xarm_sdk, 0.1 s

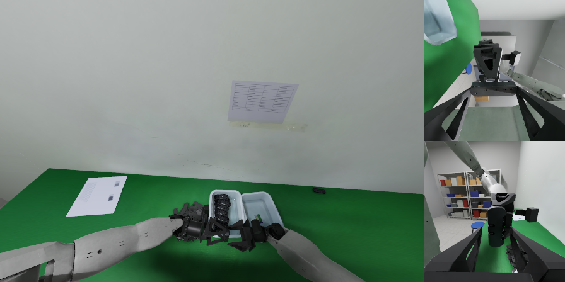R 350 -23 304, -9 98 15, 100 10 -2, 54. L 352 4 308, -18 -98 0, 0 0 100, 85. Base. Camera 155 60 985, 76 -1 -65, 0 -100 2
right.set_servo_cartesian([350.2, -23.4, 304.2, -8.7, -81.1, -75.9])
right.set_gripper_position(509)
left.set_servo_cartesian([352.1, 3.7, 308.5, 90.2, 0.2, -10.5])
left.set_gripper_position(803)
base.move(0.0, 0.0, 0.0)

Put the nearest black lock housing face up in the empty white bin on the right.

right.set_servo_cartesian([349.2, -20.2, 305.1, -8.9, -81.1, -75.5])
right.set_gripper_position(517)
left.set_servo_cartesian([352.1, 3.6, 308.7, 90.2, 0.1, -10.4])
left.set_gripper_position(732)
